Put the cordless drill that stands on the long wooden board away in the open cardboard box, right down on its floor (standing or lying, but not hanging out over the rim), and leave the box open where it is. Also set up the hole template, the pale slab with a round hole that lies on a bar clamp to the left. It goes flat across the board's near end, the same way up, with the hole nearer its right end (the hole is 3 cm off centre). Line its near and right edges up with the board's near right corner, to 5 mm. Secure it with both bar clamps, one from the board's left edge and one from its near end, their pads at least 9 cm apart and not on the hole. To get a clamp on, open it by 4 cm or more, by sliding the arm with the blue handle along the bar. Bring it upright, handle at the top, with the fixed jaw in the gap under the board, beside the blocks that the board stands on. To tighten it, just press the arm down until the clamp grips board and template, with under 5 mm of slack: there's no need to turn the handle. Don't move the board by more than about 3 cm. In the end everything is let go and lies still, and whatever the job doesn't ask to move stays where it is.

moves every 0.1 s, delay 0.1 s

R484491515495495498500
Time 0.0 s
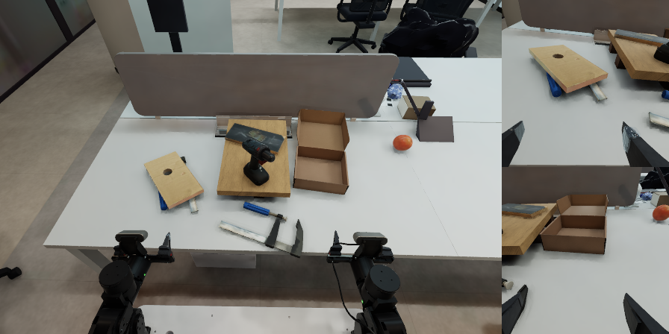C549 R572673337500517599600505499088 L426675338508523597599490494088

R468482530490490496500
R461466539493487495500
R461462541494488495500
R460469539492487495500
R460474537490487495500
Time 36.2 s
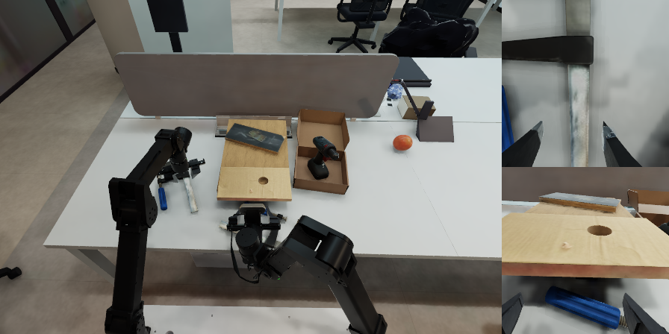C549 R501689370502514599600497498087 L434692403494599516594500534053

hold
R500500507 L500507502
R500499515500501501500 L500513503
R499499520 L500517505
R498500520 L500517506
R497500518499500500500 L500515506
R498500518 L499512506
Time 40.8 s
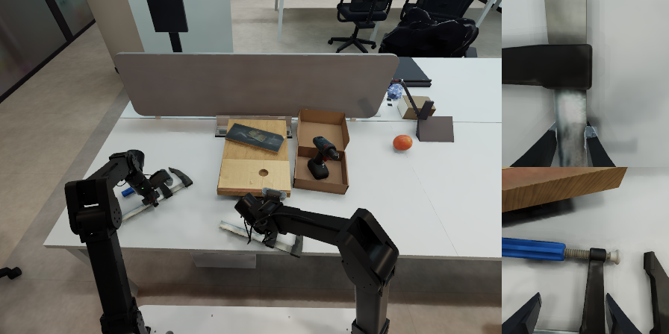C549 R515693359515584552596500471056 L404705386509599509559502420025

R512503478479506504500 L502499500500532495490
R508502484487504502500 L504499501499532495490
R504501491494502500500 L505499501499531495490
R500501495 L507499501499531494490
R500501497 L508499502498531494490
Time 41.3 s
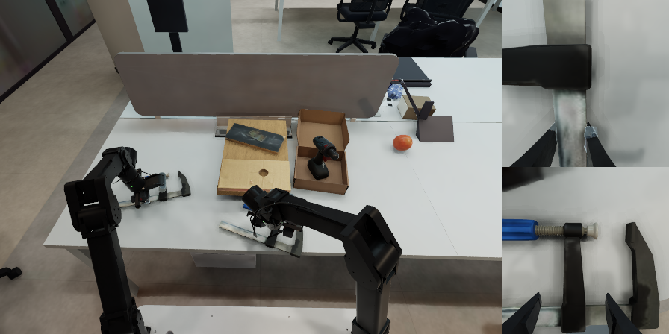C549 R519694354514593533593498465056 L398705388511599504519502402025

R500500497 L509499502498531495490
R500500497 L510499502498531495490
R500500498 L511499501497528495490
L511499500497525495490
L512499497497518495490
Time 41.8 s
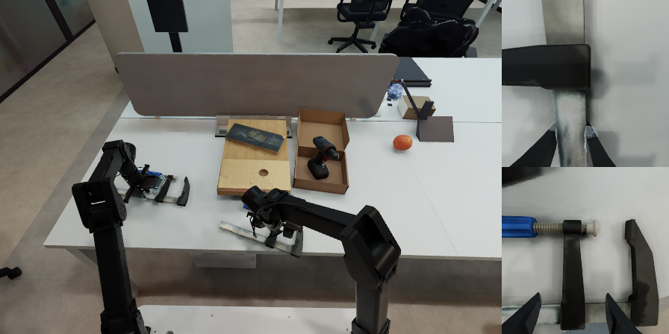C549 R519694353515594532593497464056 L396705392512599498476501403025

L513499496497513496490
L513499494497508496532
L513500494497505496532
L512500495497502496525
L510500497498501496507
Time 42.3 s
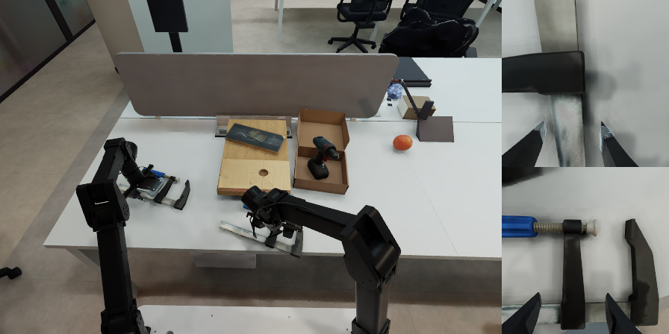C549 R519694353515594532593497464056 L396704392512599495463500407052

L510501497498500496500
L510502496498500496500
L508502498499500497500
L505490499
L502478500
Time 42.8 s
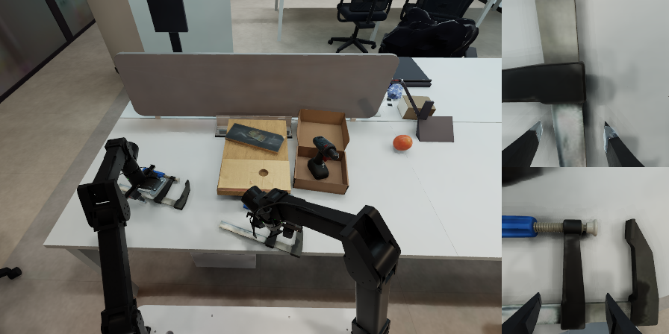C549 R519694353515594532593497464056 L398704392515599494462500407056

L502476499501491497500
L502481497501483494500
L502484499502475493500
L500483503504470493500
L505488505505468492500
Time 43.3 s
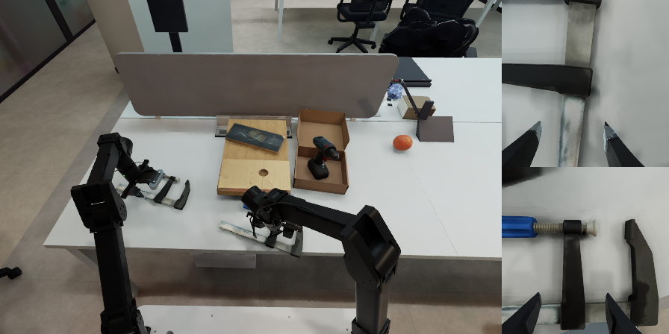C549 R519694353515594532593497464056 L399696391522598498483502401056

L509491507505467491500
L512493509506467491500
L513494510506467492500
L514495510506467492500
L515495511506467492500
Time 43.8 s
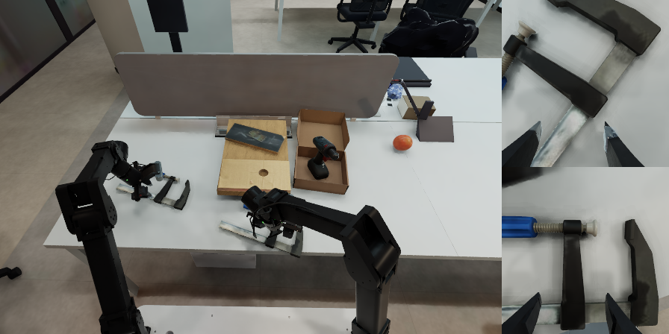C549 R519694353515594532593497464056 L405695391529594518539505408056

L515494512506467491500
L514493512507467491500
L513493511507467491500
L513493512507468492500
L510493511506471493500
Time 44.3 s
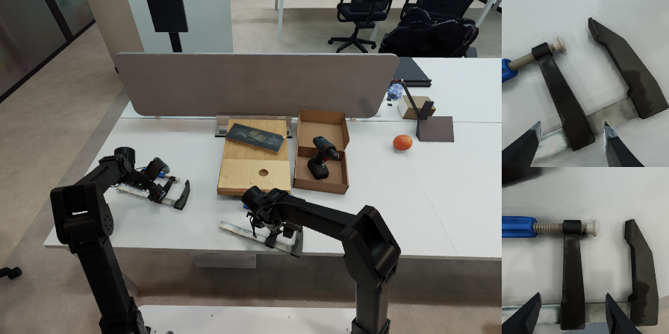C549 R519694353515594532593497464056 L412695393527589536576503435056

L507494510505474494500
L503494509505480496500
L500494508504486498500
L499494507503493500500
L498494505503497501500
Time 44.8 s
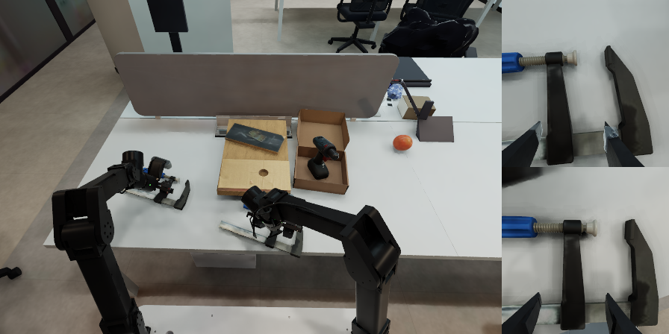C549 R519694353515594532593497464056 L415694395521586546592498460056

L497495504503498501500
L497495504503498501500
L498495505503499501500
L497494505503499501500
L498495503
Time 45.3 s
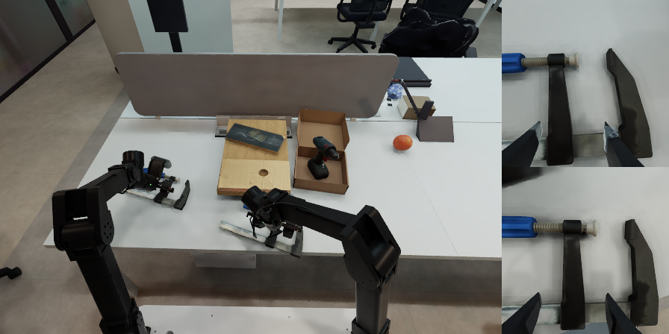C549 R519694353515594532593497464056 L415694395521586547592499462056

L499497502
hold
hold
hold
L497506504500498500500
L495512508500496500500
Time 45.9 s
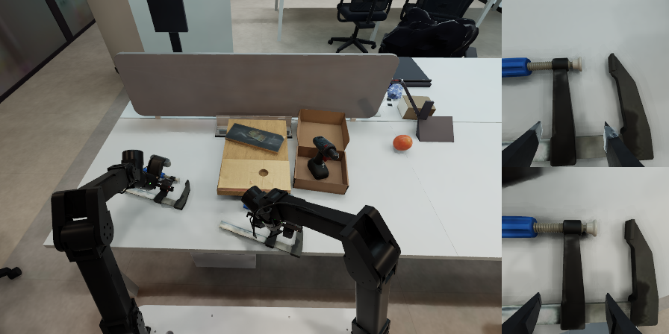C549 R519694353515594532593497464056 L415693396520585549593500463056

L493516510499496500500
L493517511499495500500
L495509508500497500500
L497510504
L498511503
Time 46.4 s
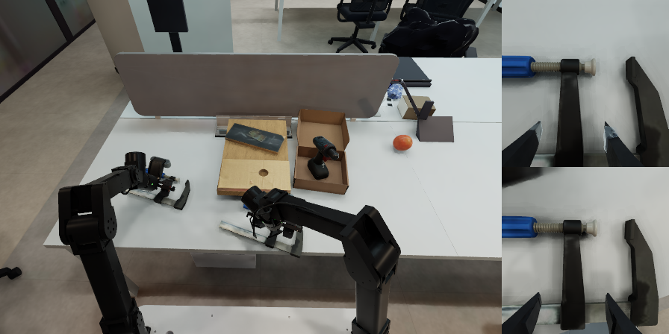C549 R519694353515594532593497464056 L413698399517585549595500468056

L498514502
L499510500
L499508500
L499509500
L500512500
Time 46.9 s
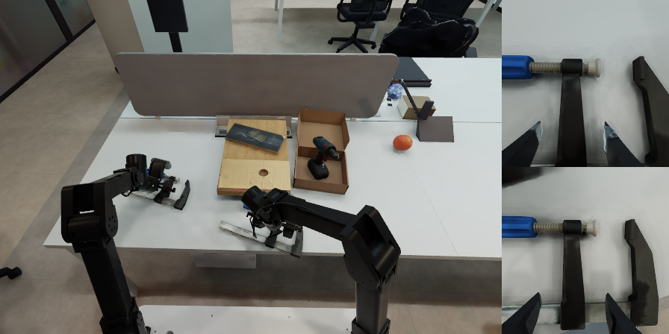C549 R519694353515594532593497464056 L412702400517585550595501468056

L500512499
L500511500
L500507500
L500505500
L500504499
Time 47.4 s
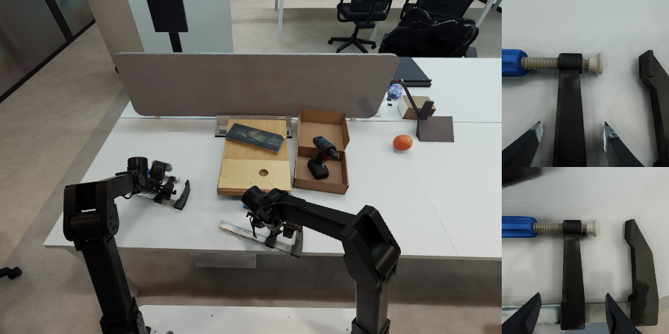C549 R519694353515594532593497464056 L412705400517585550595500468056

L500503499
L500504499499500500460
L500503499499500500460
L500503499500500500460
L500502499500500500476
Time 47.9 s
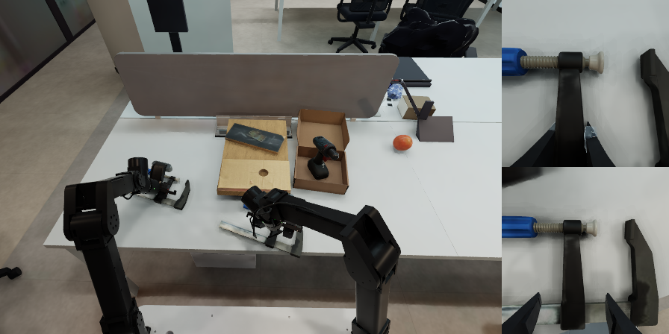C549 R519694353515594532593497464056 L412705400516585550595500468025

L500501500500500500476
L500501500500500500476
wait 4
L501491499
L501481499500500502490
L503476501501500505490
L505469505503501507490
L512465518508505507490
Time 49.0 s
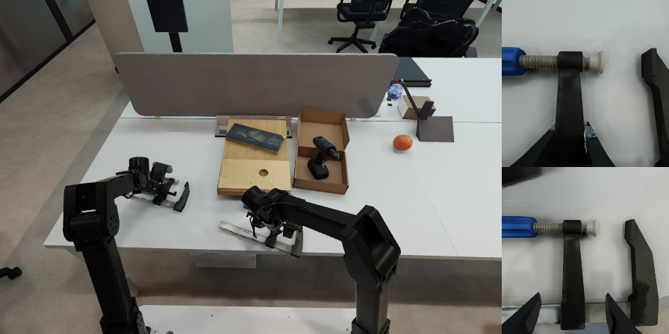C549 R519694353515594532593497464056 L412705397512588546595503469025

L516463528511509508490
L519461535514515507490
L520461538516518506490
L521463537515520506490
L522464537515522506490
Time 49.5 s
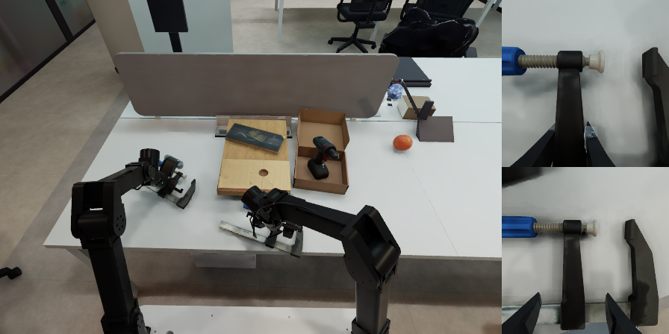C549 R519694353515594532593497464056 L419700404509588547586517452025

L523463536515523506490
L524461535516523506490
L525462531516523505490
L525462528516523504490
L526463525517523503490
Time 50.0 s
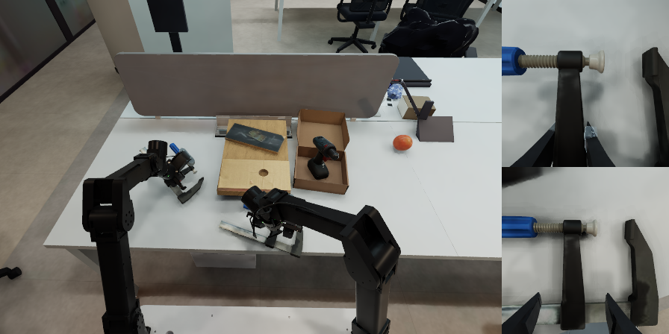C549 R519694353515594532593497464056 L426697412516585550564530429025

L526462523519523502490
L527461524520523501490
L527459526521523500490
L528458526521524500490
L528457525522524500490
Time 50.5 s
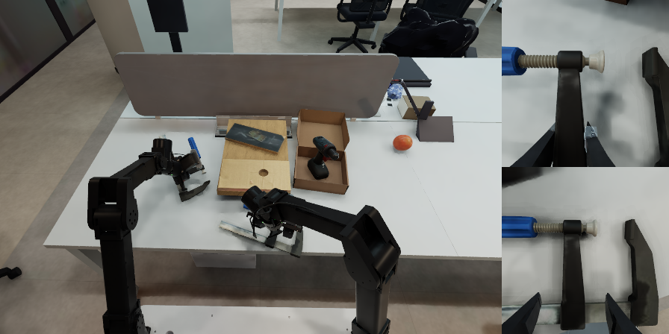C549 R519694353515594532593497464056 L435695416528581551537540416025

L526455521523524500490
L524455518524523499490
L521454514525521498490
L520452511527520498490
L518451507530519498490
